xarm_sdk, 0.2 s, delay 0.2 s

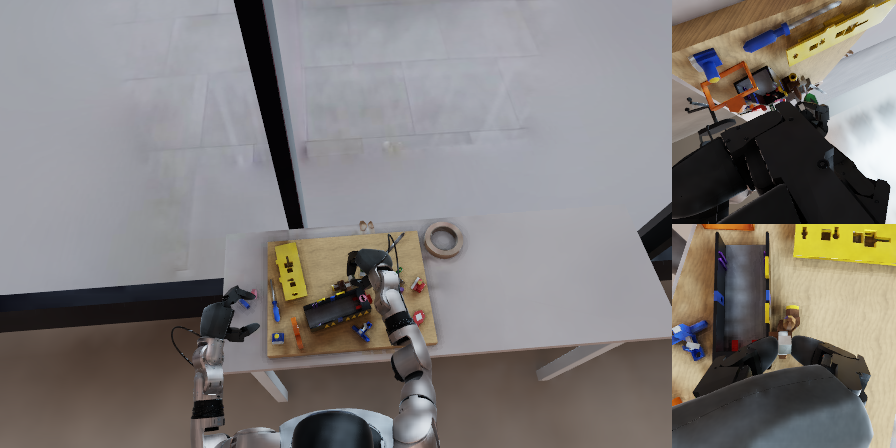R 405 -55 95, -13 48 -87, 96 28 2, 10, tips -10 69 124, -10 87 122, -47 34 57. L 309 188 155, 27 -88 -38, 90 9 42, 54, tips 30 45 121, 32 108 127, 51 33 44. Camera -41 -21 1173, 49 0 -87, -3 -100 -2
right.set_servo_cartesian([405.0, -54.7, 95.5, 178.9, -30.1, 106.9])
right.set_gripper_position(91)
right.move_thumb(-10.3, 68.9, 123.7)
right.move_index(-10.0, 86.8, 122.0)
right.move_middle(-47.3, 34.5, 56.8)
left.set_servo_cartesian([308.8, 187.8, 155.1, 132.4, 55.4, 54.0])
left.set_gripper_position(484)
left.move_thumb(29.5, 45.2, 121.4)
left.move_index(32.0, 108.2, 127.3)
left.move_middle(51.0, 33.2, 44.4)

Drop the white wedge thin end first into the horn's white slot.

right.set_servo_cartesian([404.1, -55.1, 89.2, 179.2, -30.1, 106.7])
right.set_gripper_position(0)
right.move_index(-10.1, 87.0, 122.1)
left.set_servo_cartesian([308.7, 187.7, 154.9, 132.5, 55.4, 54.0])
left.set_gripper_position(540)
left.move_index(31.9, 108.2, 127.3)
